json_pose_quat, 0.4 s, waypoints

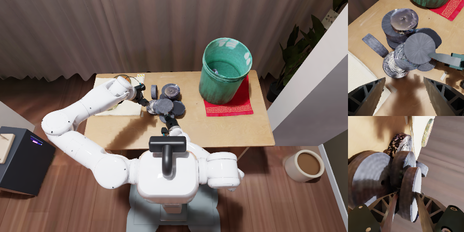R 454 32 82, 90 32 -29, 15 39 91, 25. L 472 153 200, 30 -36 -88, -77 -63 0, 58. Camera -191 -34 1238, 47 1 -88, 0 -100 -2
{"right": {"position": [0.454, 0.032, 0.082], "rotation": [0.417, 0.350, 0.722, 0.426], "gripper": 0.025}, "left": {"position": [0.472, 0.153, 0.200], "rotation": [0.103, 0.878, -0.415, 0.217], "gripper": 0.058}}

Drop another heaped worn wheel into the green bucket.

{"right": {"position": [0.451, 0.029, 0.092], "rotation": [0.418, 0.352, 0.720, 0.428], "gripper": 0.000}, "left": {"rotation": [0.101, 0.877, -0.416, 0.220], "gripper": 0.059}}
